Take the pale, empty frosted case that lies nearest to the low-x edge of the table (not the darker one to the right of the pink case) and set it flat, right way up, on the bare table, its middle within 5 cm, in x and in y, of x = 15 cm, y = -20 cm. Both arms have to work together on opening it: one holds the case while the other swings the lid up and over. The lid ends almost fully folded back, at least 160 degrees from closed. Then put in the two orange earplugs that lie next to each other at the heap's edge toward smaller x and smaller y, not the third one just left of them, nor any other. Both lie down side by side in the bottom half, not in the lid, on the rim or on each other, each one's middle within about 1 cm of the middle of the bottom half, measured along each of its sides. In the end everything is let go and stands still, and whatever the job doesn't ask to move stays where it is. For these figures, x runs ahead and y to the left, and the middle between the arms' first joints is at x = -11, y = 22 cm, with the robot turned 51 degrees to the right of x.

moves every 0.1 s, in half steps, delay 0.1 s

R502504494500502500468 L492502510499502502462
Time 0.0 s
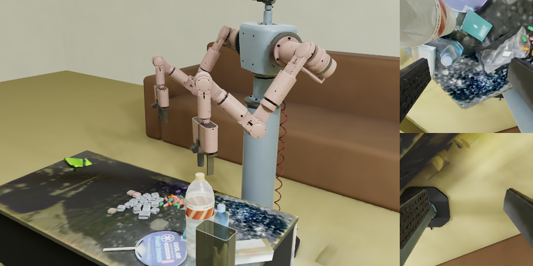C520 R448676784503600499467502594081e496636808 L504663591503600499463502593082e553626605

R502506488498506499468 L490508518501502504462
R503508484497508501489 L486510523500504506485
R503508484497508501500 L486510523500504506500
R503510484498506499500 L487510525501504504500
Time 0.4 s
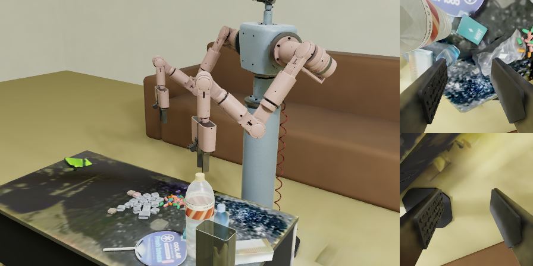C520 R449678782503600498470503595050e497636807 L501663595499600499466501594044e553627607

R503510484498506499500e503502503 L488510523501502504500
R503508484497508501500e504502508 L486508523500504506500
R504506489 L490508516
R503508491498504499500 L492508516501502503500
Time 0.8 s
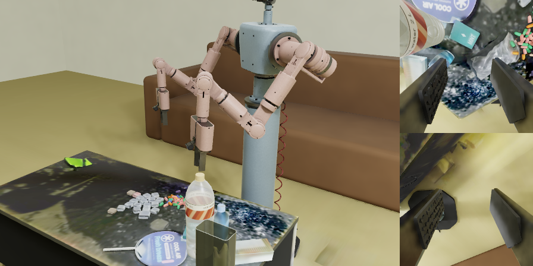C520 R451679778503600496474505597050e499637806 L498664600495600499469500595044e554628610

R503508486498506499500 L488508521502502505500
R503508486498508499500 L486510523502504507500e509508499
R503508484497508501500 L486510523500504506500e510508497
R503508484497506501500 L488510521499504504500
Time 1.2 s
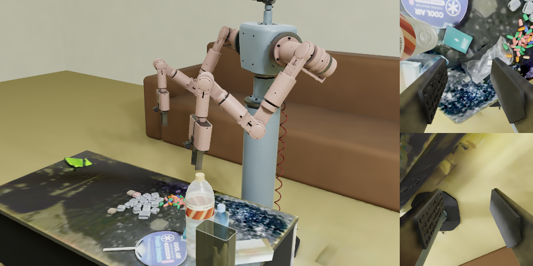C520 R451681776503600495478506597050e500638805 L495665604490600500472498596044e554629611

R503510484498506499500e503502503 L488510523501502504500
R503510484498508499500e502502505 L486510523501502504500
R501506490 L490508516501502504500
R501506490499504502500 L490508516501502504500
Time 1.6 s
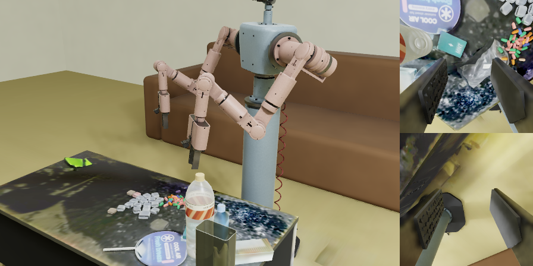C520 R452682772503600493482508598050e502639804 L492667609487599500475497597044e555630613

R502508488497506501500 L489510519501504504500
R503508484498508499500 L488510523501504504500
R503508484498508499500 L488510523501502504500e508506496
R503508484497506501500e506504502 L486510523500504506500e509506493
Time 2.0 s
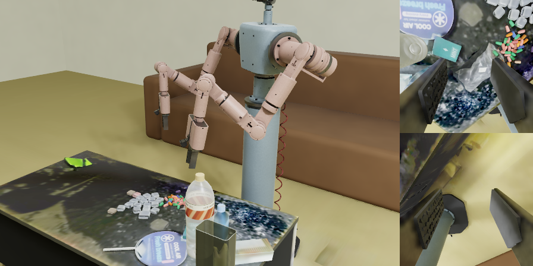C520 R453684770502600492486508599050e503639803 L489668613483599500478496597044e556631614

R503510484497508501500e507504505 L486510521500504506500
R503510486498506499500 L488510521501504504500
R503506491 L493508514
R503506491498506499500 L490510516501502504500
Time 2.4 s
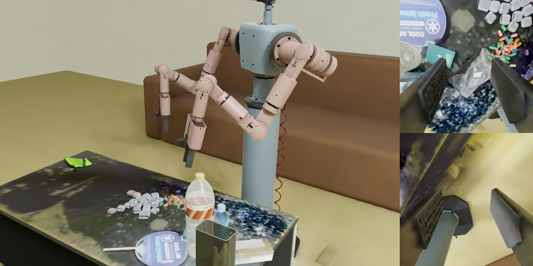C520 R454685767501600490490510599050e505640803 L486669617479598501482495598044e557632614

R503508486497508501500 L487512519500502506500
R503508484497508501500 L488512523501502504500e508506494
R503508484498506499500 L488510523501504504500e506504489
R503510484498506499500e504502501 L487510519501504504500
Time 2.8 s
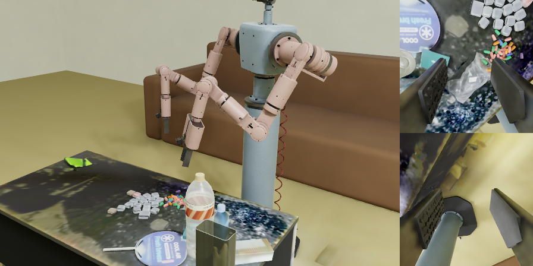C520 R455687764501599489494511599050e506641801 L482670622475597501484494599044e557633615

R503510484497508501500e505502504 L486512521500504506500
R503510486497506501500 L486512523500504506500
R501506490 L492510516
R501506490500506500500 L493510514501502503500
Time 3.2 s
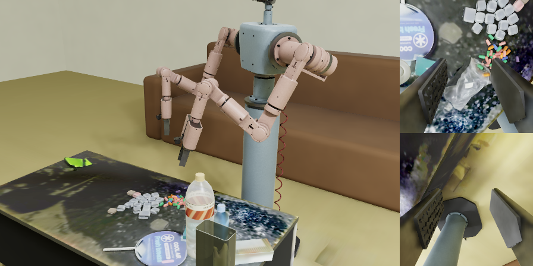C520 R455688761500599487498513599050e508641801 L479671626471596502488494599044e558634615

R503508486498508499500 L489512519501502504500e508504490
R503508484498506499500 L486514521501502504500e508504488
R503510484497506501500 L487516519501504504500
R503510484497508501500 L487514519500504506500
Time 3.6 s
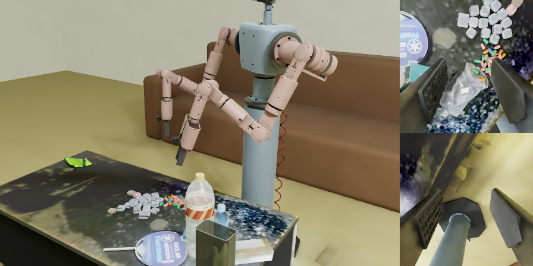C520 R456690758499599486502514599050e509642799 L476672631467594503491493599044e559634615

R505510485498508499500e505502504 L488514521500504506500
R503508484498506499500e502502505 L488514521501502504500
R502506488 L493512514501502503500e503500491
R501506490498506499500 L491512514501502504500e505500487
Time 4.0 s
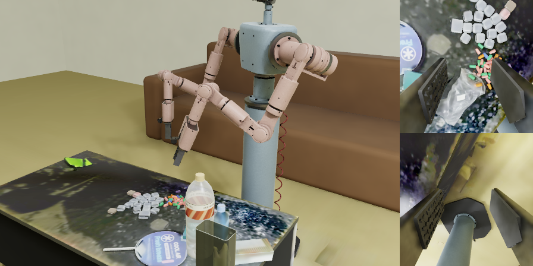C520 R457691754499599484505516599050e511643798 L473674635463593504494493600044e560635616

R503508486497508501500 L488516515501502504500
R503510484497508501500 L487518519501502504500
R505510485498508499500 L489518519501502504500
R505508485498506499500e504502501 L489518519500504506500
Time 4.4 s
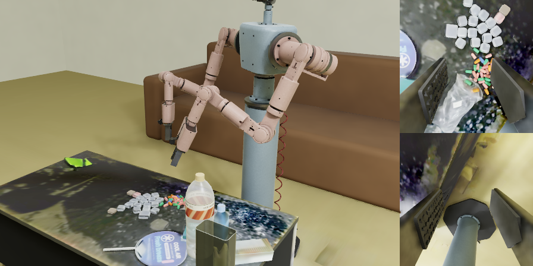C520 R458693752498599483510517598050e513643797 L470677639460592505497493600044e561636615

R503508484498506499500e503502503 L489518519500504506500e505502493
R503508486497506501500 L489518519e503500491
R501506490 L492514510499502502500
R501508490500506500500 L492516512499502504500
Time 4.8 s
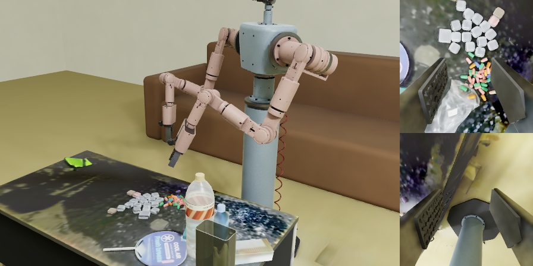C520 R459694749497598482513519597050e515644797 L468680643457590506500493600044e562637615

R502508488500508500500 L490520516501502504500
R503510484498506499500 L490522516501502504500
R503510484498506499500 L488522515501502504500
R503508484497508501500e505502504 L490524518501502504500e505502493
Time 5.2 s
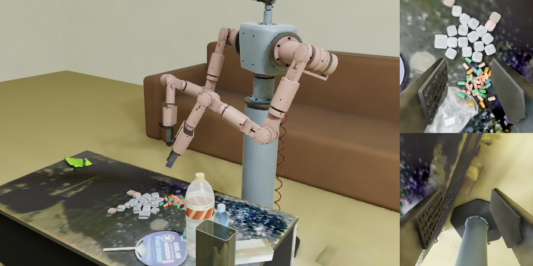C520 R459696746496598481517520597050e516644795 L464682646453588507502494600044e562637616

R503508484497508501500e504502506 L490524518501502504500e505502493
R505508485498506499500 L489524513498502506500
R501506490 L492516510
R501508490498504499500 L494520511499500502500
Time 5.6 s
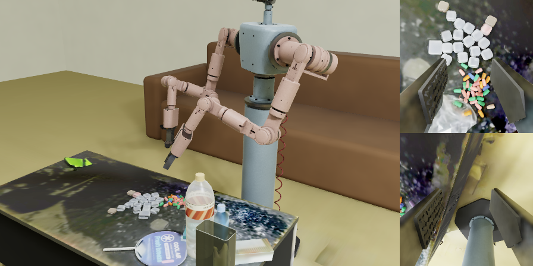C520 R460697743495598480522521595050e518644795 L462686650450586507505495600044e563638616

R503508486497506501500 L492524512501500504500
R503510486497508501500 L494526513501502504500e507504498
R503510484498508499500 L494528513499502504500e505504498
R503508484498508499500 L492528512499500504500
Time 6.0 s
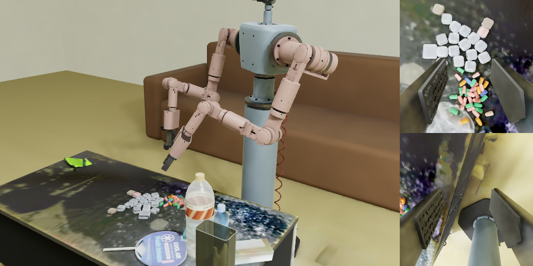C520 R461699740494597478525523594050e520645793 L459689653447585508507495600044e564639617

R503508484497506501500e506502502 L492528512501500504500
R505510485497506501500e505502504 L492528512501502504500
R503508491 L495522507
R501504498 L495520509499500502500
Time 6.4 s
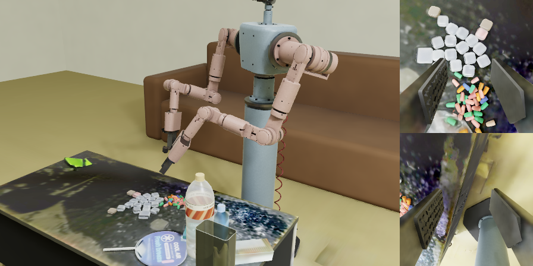C520 R462700736493597477529525593050e522645793 L457694656444583508508496600044e565639618

L492524510501500504500
L494530513
L494530511499500502500
L492528510499500504500
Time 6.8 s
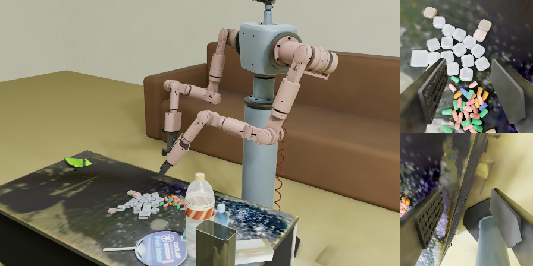C520 R462700736493597477529524593050e522645793 L455698658442581508509497600044e565640620

L492528510501500504500
L494530513501500504500
Re490500511 L495522509
Re490500511 L495522507499500502500
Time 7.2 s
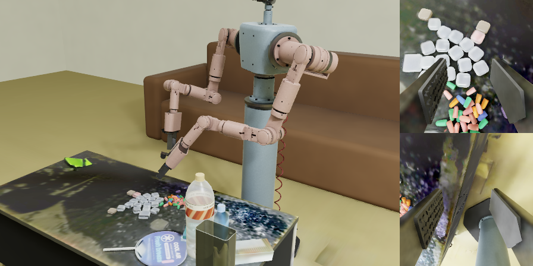C520 R462701736493597477530524592050e522645793 L452703660439579507510498599044e566640623

L493526508499500502500
L492530510499502502500
L492528510501502503500
L493528508501500504500
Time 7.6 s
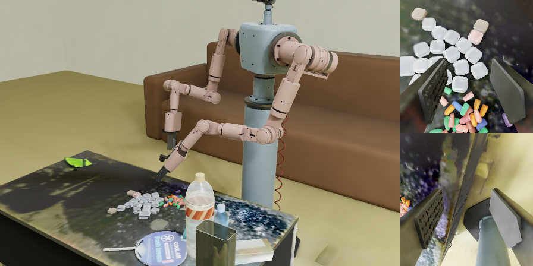C520 R462701736493597477529524592050e521645794 L450707663438578508512499599044e565640625

L492530510
L494528511499500502500
Re490498509 L495522507
Re490498511 L496522505
